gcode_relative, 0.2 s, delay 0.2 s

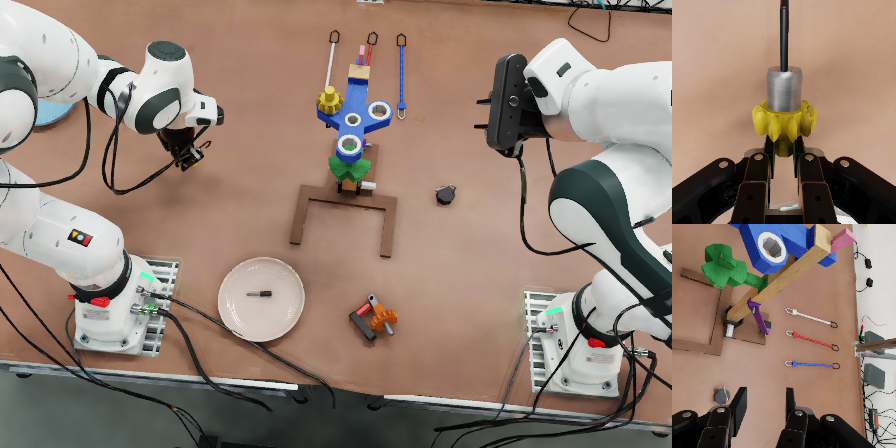R 226 -195 467, 48 37 -79, 85 0 52, 37. L 302 435 77, -15 16 -98, -55 -83 -5, 17. Camera -283 21 1153, 39 2 -92, 8 -100 1

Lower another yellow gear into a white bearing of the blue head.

T1 G91 G1 X0.0 Y0.0 Z0.0 A0.0 B0.0 C0.0 S36.1
T2 G91 G1 X-0.1 Y0.2 Z2.7 A0.2 B-0.2 C-0.3 S0.1
